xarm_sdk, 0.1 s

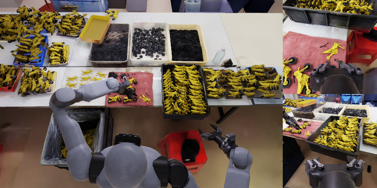R 300 -451 206, 74 32 -59, 39 -92 -1, 90. L 571 6 68, 15 -55 -82, -96 -26 -1, 23. Camera -85 -47 1274, 49 1 -87, 5 -100 1
right.set_servo_cartesian([299.7, -450.7, 206.0, -178.9, -53.7, 21.9])
right.set_gripper_position(850)
left.set_servo_cartesian([570.9, 6.1, 67.6, -179.6, -34.8, -75.0])
left.set_gripper_position(218)

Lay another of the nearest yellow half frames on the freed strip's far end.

left.set_servo_cartesian([620.4, 49.6, 73.7, -178.6, -38.1, -62.1])
left.set_gripper_position(208)
